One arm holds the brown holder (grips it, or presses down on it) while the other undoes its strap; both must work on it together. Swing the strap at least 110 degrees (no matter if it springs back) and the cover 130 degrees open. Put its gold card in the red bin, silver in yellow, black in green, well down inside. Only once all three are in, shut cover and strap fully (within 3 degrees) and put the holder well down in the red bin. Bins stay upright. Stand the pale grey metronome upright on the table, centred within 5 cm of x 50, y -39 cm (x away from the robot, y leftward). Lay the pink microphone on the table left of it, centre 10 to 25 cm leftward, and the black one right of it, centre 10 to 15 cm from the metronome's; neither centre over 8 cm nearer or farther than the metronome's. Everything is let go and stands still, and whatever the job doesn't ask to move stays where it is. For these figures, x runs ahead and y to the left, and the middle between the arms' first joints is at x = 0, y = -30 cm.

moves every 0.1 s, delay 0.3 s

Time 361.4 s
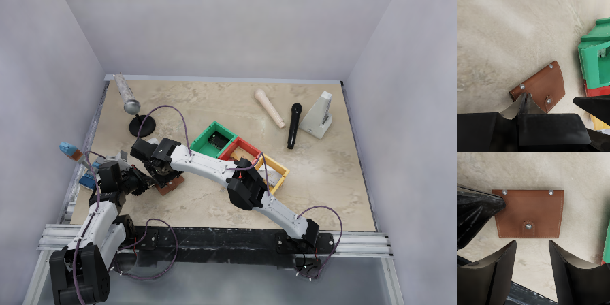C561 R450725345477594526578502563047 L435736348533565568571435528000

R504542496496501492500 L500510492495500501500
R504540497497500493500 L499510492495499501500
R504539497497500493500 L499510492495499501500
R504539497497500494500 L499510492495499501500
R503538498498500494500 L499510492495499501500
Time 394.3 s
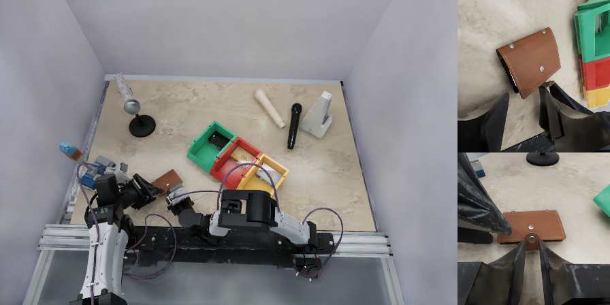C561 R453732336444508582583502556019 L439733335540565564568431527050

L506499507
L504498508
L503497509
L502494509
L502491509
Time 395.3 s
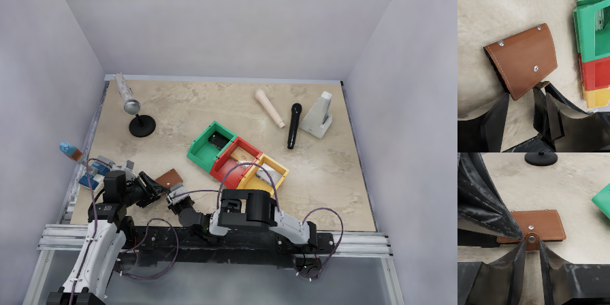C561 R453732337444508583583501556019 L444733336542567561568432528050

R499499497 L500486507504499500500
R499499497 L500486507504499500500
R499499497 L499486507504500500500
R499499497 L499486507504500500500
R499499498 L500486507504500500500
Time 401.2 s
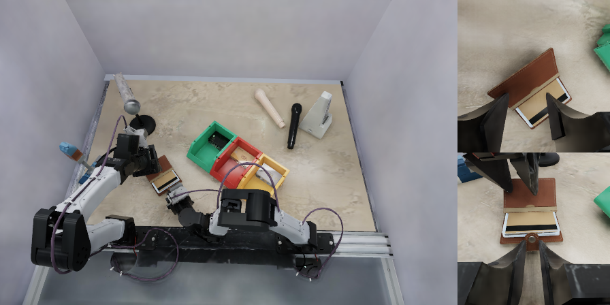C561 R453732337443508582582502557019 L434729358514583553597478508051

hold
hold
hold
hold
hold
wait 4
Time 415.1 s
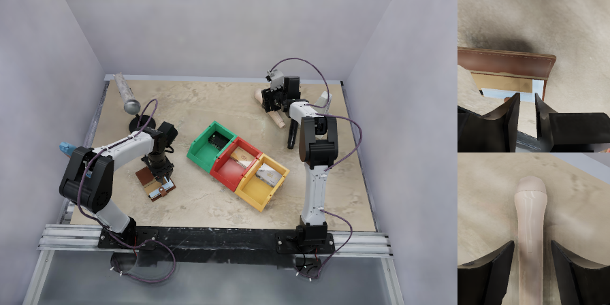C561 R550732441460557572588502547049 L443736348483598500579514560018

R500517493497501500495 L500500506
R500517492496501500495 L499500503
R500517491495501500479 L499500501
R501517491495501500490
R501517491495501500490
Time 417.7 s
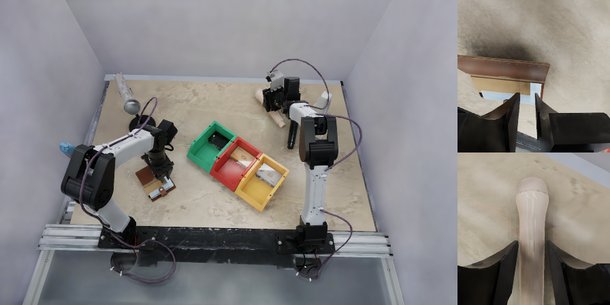C561 R550732442460555573588501548042 L442736350483598500579514559018

R501516491494501499490 L498507496
R501516491494501499490 L496508494
R501516491494501499490 L491509490
R501516491494501499490 L488508488
R501517491494501499490 L485505485500500500500
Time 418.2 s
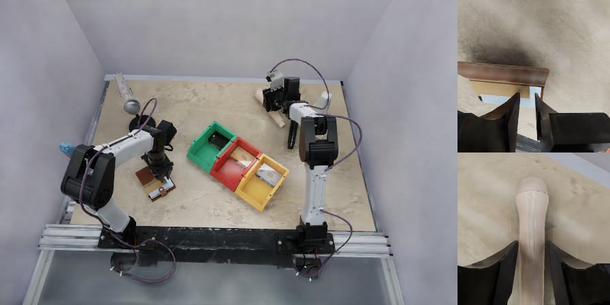C561 R550732442460555573588501548042 L442737350483599500580514559018

R501516491494501499490 L482505482
R501516491494501500490 L485504484498501502500
R501516491494501500490 L486504484498502502500
R501516491494501499490 L487504485498502503500
R501516491494501499490 L486503483498501503500
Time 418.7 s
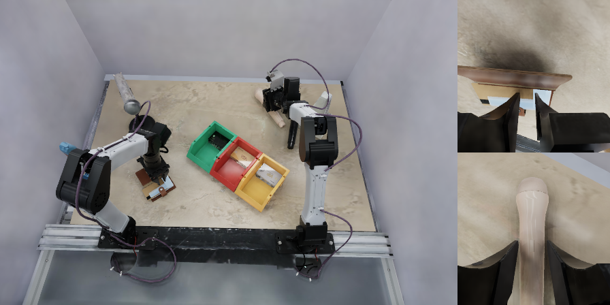C561 R550732442460555573588501548042 L438738348484599501579512560018

R501516491494501499490 L488503485498501503500
R501516491494501500490 L488503485498501503500
R501516491494501499490 L487503485498501503500
R501516491495501499490 L486503484498501503500
R501516491495501499490 L485503483498501503500
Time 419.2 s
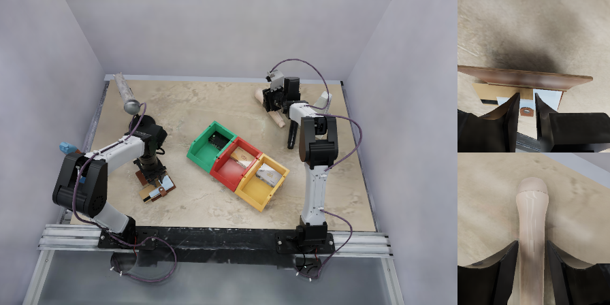C561 R550732442460555573588501548042 L436738346484599500579513559018

R501516491494501500490 L488502485498501503500
R501516491494501499490 L491502487499501503500
R501516491494501499490 L493502489499501503500
R501516491494501499490 L494502490
R501516491494501499490 L500500500500500500500
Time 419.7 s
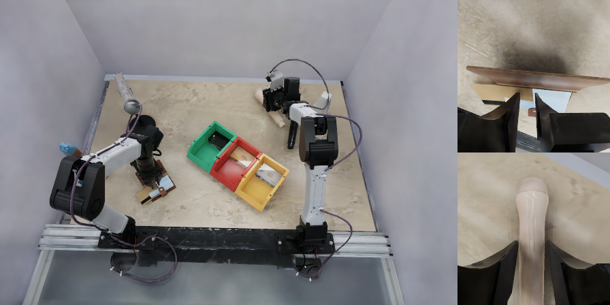C561 R550732442460554574588501548042 L433738344484599500579513559018

R501516491494501499490
R501516491494501499490
R501516491494501500490
R501515491494501500490
R501515491494501500490
R501515491494501499490
R501515491494501499490
R501516491494501499490
R501515491494501499490
R501515491494501500490
R501515491494501500490
R501515491494501500507 L500486500
R501515491494501500500 L500472500
R501515491494501499515 L498469498505510499507
R501515491494501499515 L496473494509520497507
R500513492495501500512 L493483488513532495516
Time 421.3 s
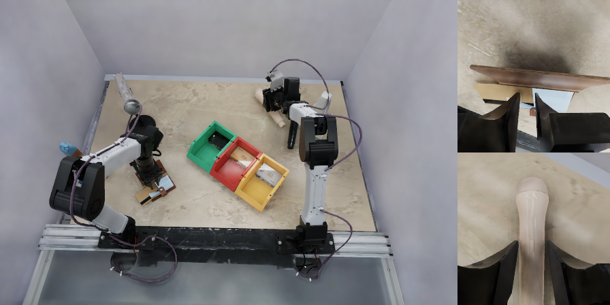C561 R550732442460554574588501548042 L433736344483599499579514559018

R500494503 L492494484515540495511
R500494502 L492502485516546495518
R499494502 L496503491518549493511
R499494502 L499502496520551492518
R499494502 L500501498521552491511
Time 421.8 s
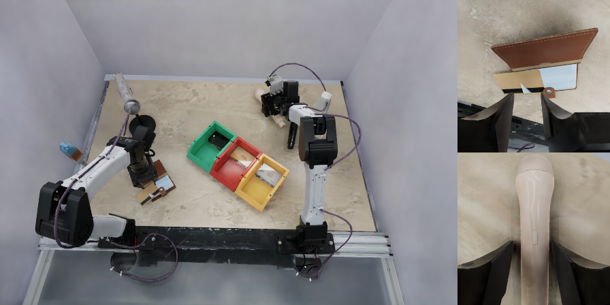C561 R550738439460560570588503547055 L430729341488598514593506537037

R499494502 L502501498522553491517
R499494502 L503501498522554491511
R499494502 L506501497522556491517
R499494502 L508501497522557490511
R499494502 L509501494522559490518
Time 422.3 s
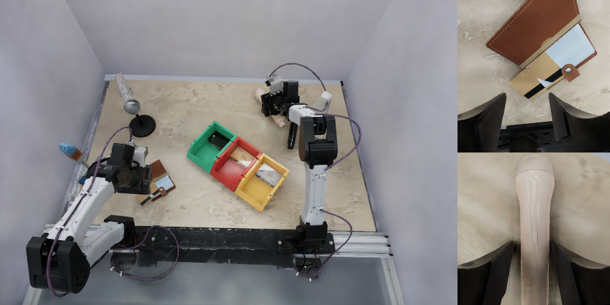C561 R550738439460560570588503547055 L425729335511592537598496481065

R499494502 L512501491523560489511
R499494502 L516500493519548490508
R499494502 L520500496514535491500
R499494502 L521498500511524492500
R500494502 L519497502509515493500
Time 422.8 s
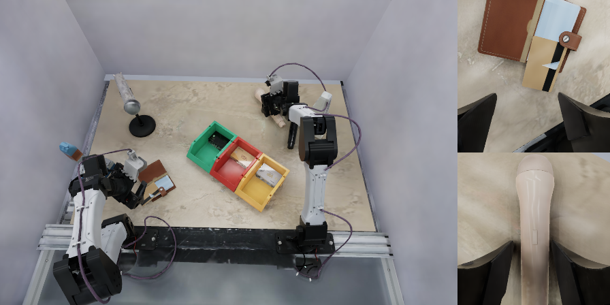C561 R550738439460560570588503547055 L421730333537584540575499433086

R500494502 L516497502506509493500
R500494502 L515498502505506493500
R499494502 L514498501504504493500
R499494502 L514498501503503493500
R499494502 L514498501503503493500
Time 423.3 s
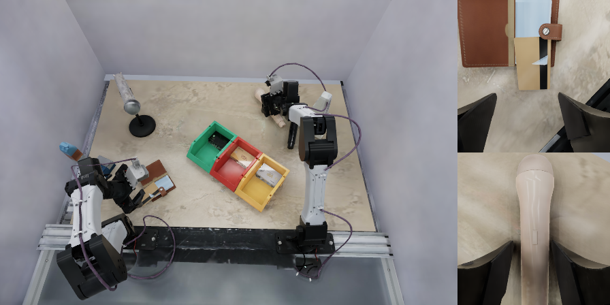C561 R550738439460559570588503547055 L423730332545581537561502421086

R500494502 L514498501503503493500
R500494502 L513498501503502493500
R500494502 L513498501503502493500
R499495502 L513498501503502493500
R499495502 L514498501503502493500
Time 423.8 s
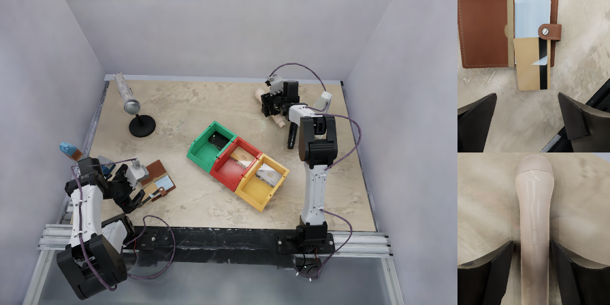C561 R550738439461559570588503547055 L423730332545581537561502421086

R500495502 L514498501503502493500
R500495502 L512499501502502493500
R500495502 L512499501502502493500
R500495502 L511500500501502494500
R500495502 L511500500502502494500
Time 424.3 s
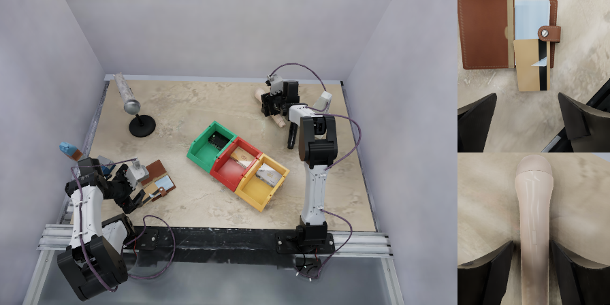C561 R550738439461559570589504546055 L423730332546580538561502421086

R500495502 L510500500501502494500
R500495502 L510500500501502494500
R500495502 L510500500501502494500
R500495502 L510499501502502495500
R500495502 L510499500502502495500
R499496501 L510499500502502495500
R500496501501499500489 L512508501501499494500
R500496501501499500489 L513514502501497494500
R500496501501499500491 L513514503501497495500
R498496501501499500486 L510511507503497496500
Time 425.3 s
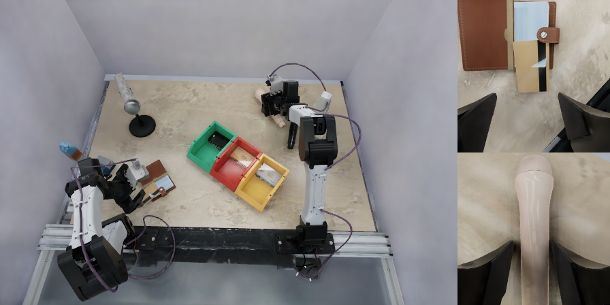C561 R550738439461559570589504546053 L424730332547580538561502421086

R498496501501499500487 L507509510504497497500
R498496501501499500491 L506510508503497497500
R499496501501499500492 L505508507503497497500
R499496501501499500480 L504507507503498498500
R499496501501499500480 L504508507503499498500
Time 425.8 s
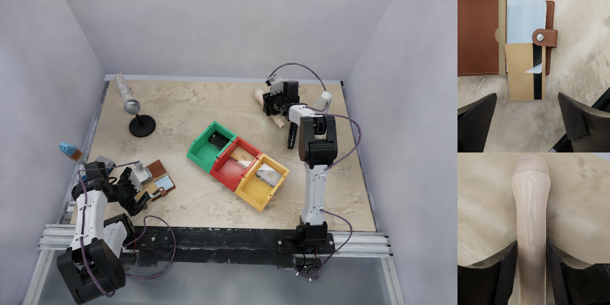C561 R550738439461559570589503546041 L427736332548579538563499423086

R499496501501499500480 L505509506503500498500
R499496501 L505508505503500498500
R499496501 L504505505503500499500
R499496501 L504503504
R499496501 L504504503
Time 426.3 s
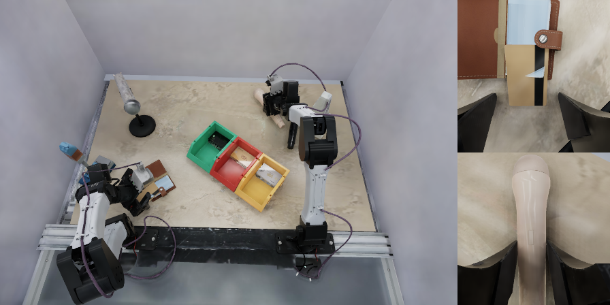C561 R550738439461559570589503546041 L427738333547578540565500424086

R499496501 L504504502
R499496501 L504504502
R499496501 L504504502
R499496501 L503504501
R499496501 L503504501
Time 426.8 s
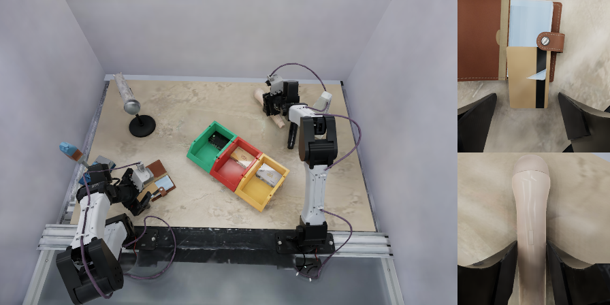C561 R550738439461559570589503546041 L427738333547578541566500424086

R499496501 L503504501
R499496501 L503504501
R499496501 L503504501
R499497501 L503504501
R499497501 L503504501
R499497502 L503504501
R499497502 L503504501
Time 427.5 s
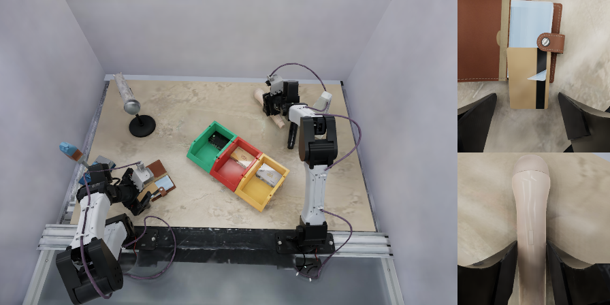C561 R550738439461560570589504546041 L427738333547578541566500425086

R499497502 L503504500
R499497502 L503504500
R500497502 L503504500
R500497502 L503504500
R500497502 L503504500
R500497502 L503504500
R500497502 L503504500
R500497502 L503504500
R499497502 L503504500
R499497502 L503504500
R499484502 L503504500501502499486
R500471502 L503503500501502499486
R500459502 L503503500501502499475
R498449504503500500490 L502502500501501500485
R484453503504498500490 L502502500501501500475
R471465500504496500490 L501502500501501500485
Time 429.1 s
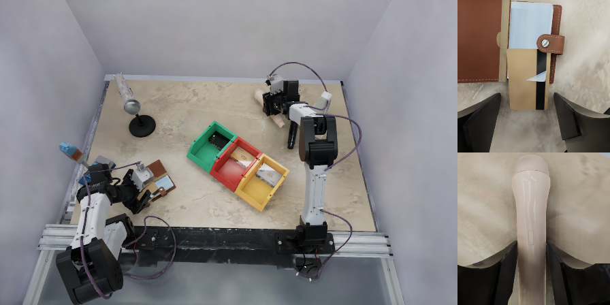C561 R550735438461562568588505547041 L427738334548577542566500425069

R460483496502495500490 L501502500500501500481
R450497493500493500490 L501502500500501500483
R452501494500494500490 L501501500500501500483
R455500498501496500490 L501501500501501500483
R459502500502497500490
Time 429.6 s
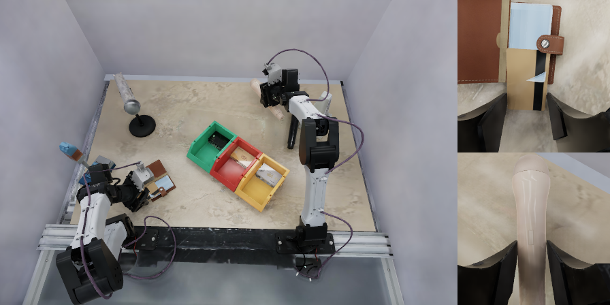C561 R541723437456560567585504552041 L428738334548577542566500425054

R462505502501498500490
R460510501500498500490
R458514501499498499490 L501502500
R460520501498499499490 L501502500
R459526499497499499490 L499501498499501501490
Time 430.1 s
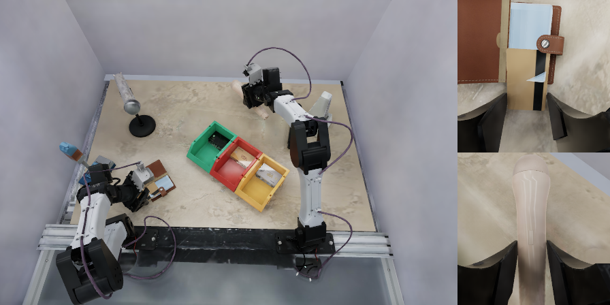C561 R523718435449557564579503561041 L428738334548577542566500425054

R458528498496499499490 L498500498498501503490
R461526499497499499490 L496499497498501504490
R459524500497499499490 L494498496497501505490
R458523499498499499490 L492497494495501506490
R460523500498499498490 L491496493494501507490
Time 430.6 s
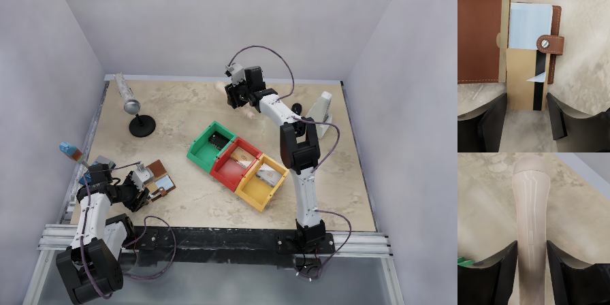C561 R506718433443557559573502568041 L428738334548577542565500424054

R459525498497499498490 L493489495494501507490
R458526497497498498490 L495483497495501507490
R461526498497499498490 L497479500496500506490
R464531498497499498490 L499468502497499504490
R468535498496500498490 L502460502497498502490
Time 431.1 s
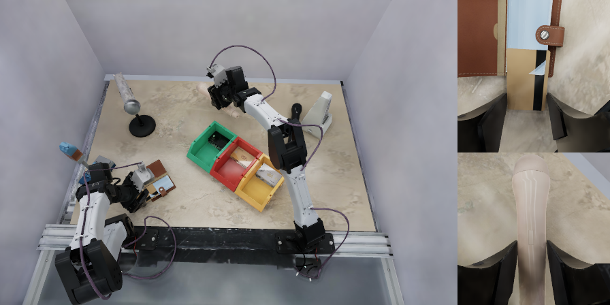C561 R488718432438556555567502574041 L426737332543582537564501423054

R477535499496501498490 L502460502497498501490
R487540501496503498490 L505458501497497500490
R495544502497504498490 L506457498496497500490
R498542505498504498490 L507459499497497500490
R499547506498504499490 L513458502497496500490
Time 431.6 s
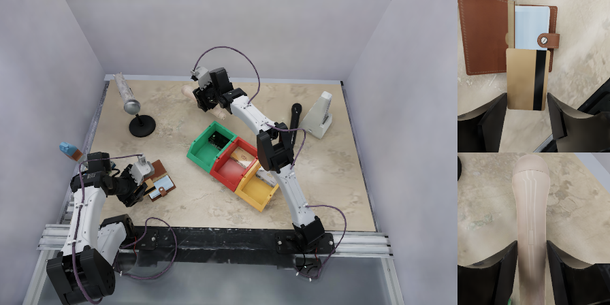C561 R476722430435557550562502578041 L426725334541584535563503422053

R499554505498504499490 L519461503497496499490
R499552504498504499490 L516471502497496499490
R500550503498504499490 L522478506497493499490
R499544505499504499490 L528486509497491500490
R499538505500504500490 L530488510498492500490
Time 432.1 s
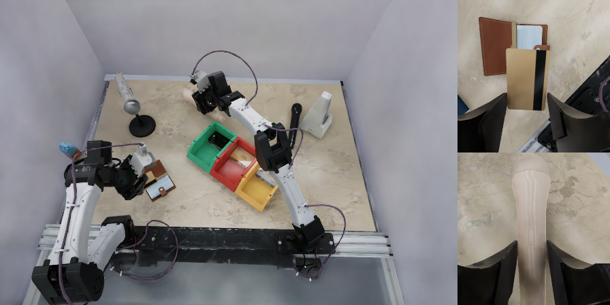C561 R476728430436558550563503578041 L432710335541584535560503420053

R499535505500504500490 L533486519502489500490
R500533504499504499490 L532485525504486499490
R500531503499504499490 L534485526505487499490
R500530503499504499490 L526485524506489498490
R500531503499504499490 L522485524506488498490
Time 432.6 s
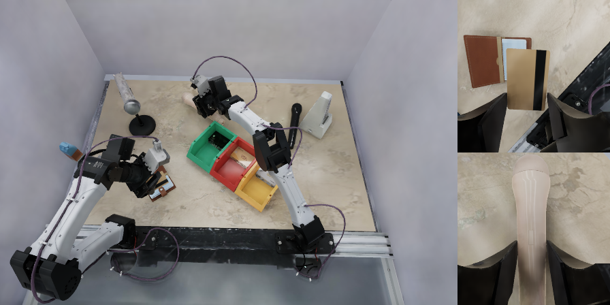C561 R476731430436558550563502578041 L443710334538588528561498421053

R500531503499504499490 L520484522507490497490
R500531503499504499490 L522485521506492497490
R500531503498504499490 L521486519506493497490
R500531503498504499490 L518486518506494497490
R500530502498504499490 L517485517506494497490
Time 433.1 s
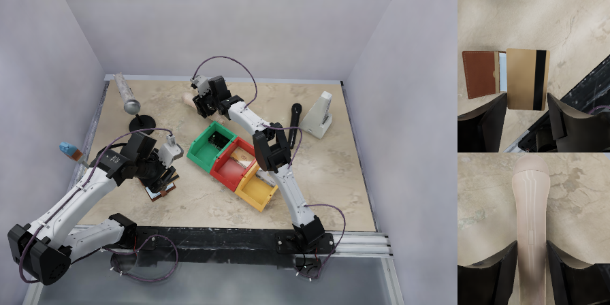C561 R476731431435558550563502578041 L451710338535589530566499425053

R500524501499503499490 L516485517506495497490
R499518502 L516485516506495496490
R499516502 L516486516506496496490
R499515502 L514487514506496496490
R499515502 L512486514506497496490
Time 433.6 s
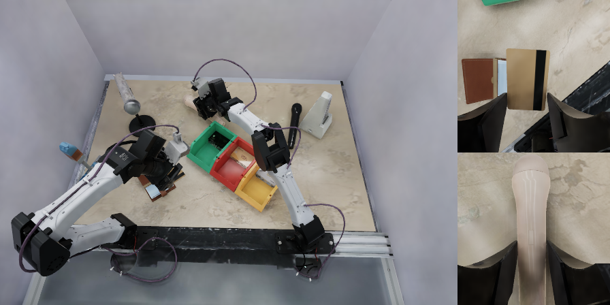C561 R476735431437559550564503577041 L455709340533589531569499427053

R499515502 L510486513506497496490
R499515502 L509486513506497496490
R498515502 L509486512506498497490
R499515501 L509486512506498497490
R499514501 L509486512506498497490
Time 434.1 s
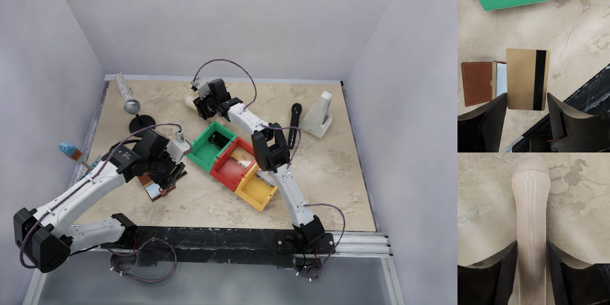C561 R476735431437559551564503577041 L456709340533589531570499428053

R499514501 L508487512506498496490
R499514500 L508487512506498496490
R499514500 L508487511505498496490
R499514501 L508487511505498496490
R499514500 L507487511505498496490
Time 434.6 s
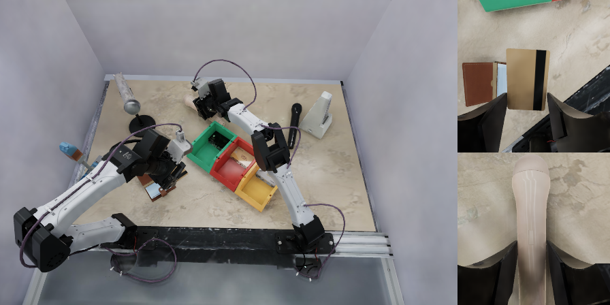C561 R476735431437558551564502577041 L457709341533589532570500428053

R499514500 L507487511505498496490
R499513500 L508487511505498496490
R499514500 L508487511505498497490
R499514500 L507487511505498497490
R499514500 L507487511505498496490
R499514500 L507488510505498496490
R499514500 L507488510505498496490
R499513500 L507488510505498496490
R500510500 L507488510505498496490
R500504500 L507488510505498496490
R500504500 L507488510505498497490
R500504500 L505490508504498497490
R500503499 L503494505503499499490
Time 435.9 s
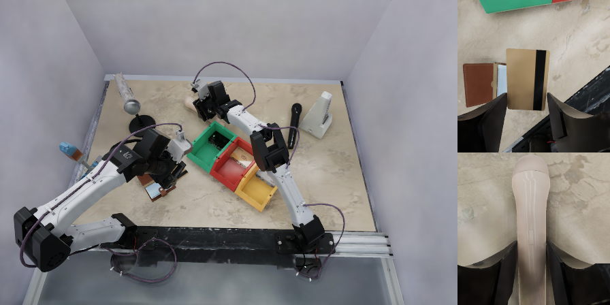C561 R476738431438559552565502576041 L457709341534588533570500429053

R500503499 L501498502
R500503499 L501498501
R500504499 L501498501
R500504499
R500503499499500500509 L501498501
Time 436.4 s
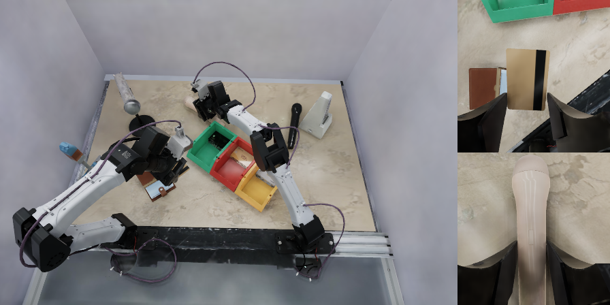C561 R476738431438559552565502576041 L458707343535587536571500430053

R500503499 L501498501
R500503499 L501498501
R500503499
R501503499
R500503499499500499517
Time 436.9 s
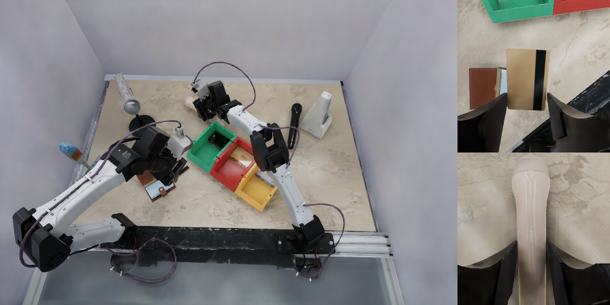C561 R476738431438558552565503576041 L458706343535587536571501430053

R500503499499500499517
R500503499499500499513
R501503499
R502503500
R502503500
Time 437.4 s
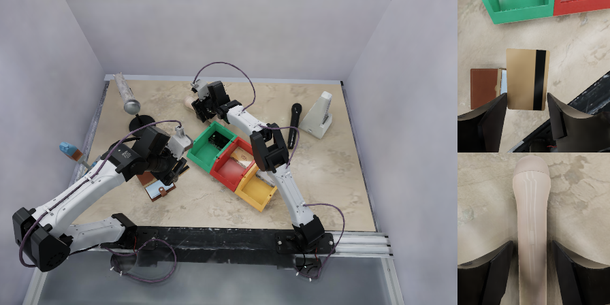C561 R475738431438558552565503576057 L459706343535586537571501430053

R502503500
R504486498
R507470496
R510454493 L501501500
R514437491 L502501500
R529422489500506500506 L509501502
R542407490503512502506 L514501503499499500490
R557399489505519503511 L524502506
R571401491505524503508 L531503509499497501490
R580410493505528502512 L538504511499495501490
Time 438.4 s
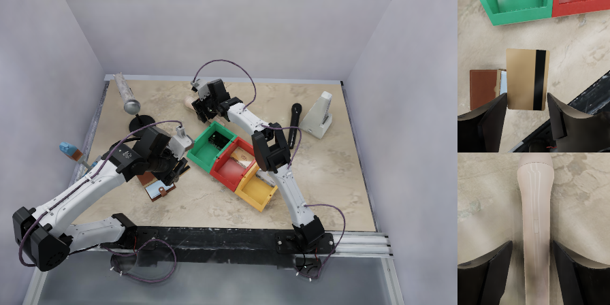C561 R479731426441563550567504574062 L461706343535586536570501429053

R585422493503530501508 L543504513499494501490
R585434490501531500512 L544503514499493501490
R585441487500531500508 L544503515500493501490
R587449485499532499508 L543503515500493501490
R591455485499534499500 L543504514500493501490
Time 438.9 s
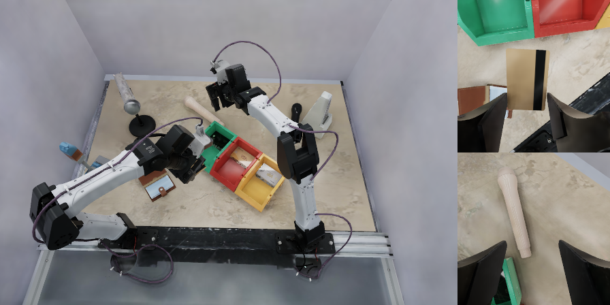C561 R502701422456558568585503553078 L476707346534588534571500429053

R594462486499536499500 L542504513499493501490
R597470486499537499500 L542505513499493501490
R598477487499539499500 L541505512499494502490
R599480487499540499500 L540506511499494503490
R598481486499541499500 L524507506498495504490
